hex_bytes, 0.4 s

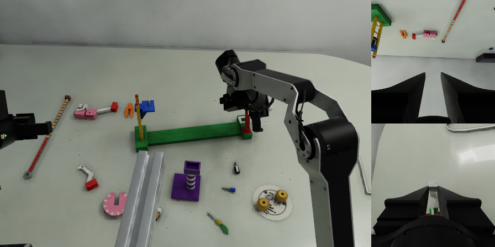R 229 592 589, 57 72 39, 1 47 -88, 14. L -330 448 410, -4 57 82, -100 1 -5, 24. Camera 708, 0 75 67, 100 0 0

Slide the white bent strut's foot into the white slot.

75A80C7B380183A690FFF800800800800800800B5B
